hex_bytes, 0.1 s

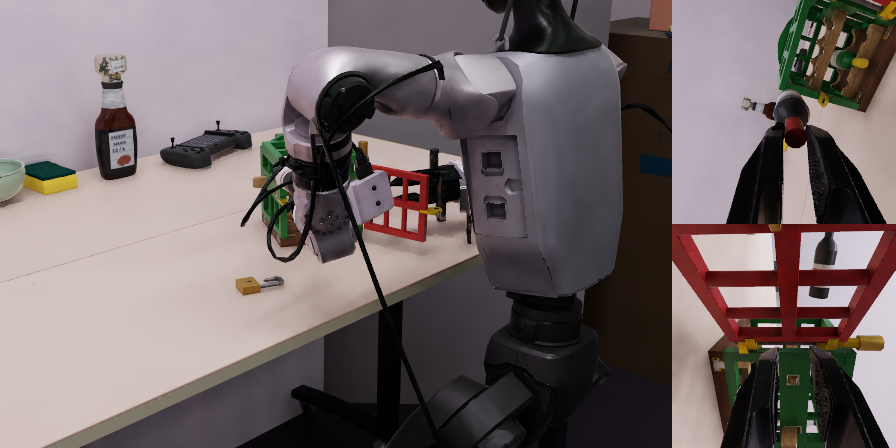R 91 388 1283, -90 2 -43, -1 -100 -2, 19. L -33 338 1119, -15 2 99, 27 96 2, 12. Camera 466, 0 32 95, 100 0 0

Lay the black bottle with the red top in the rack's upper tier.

800800800800800800C5F85883881981684283DFFF
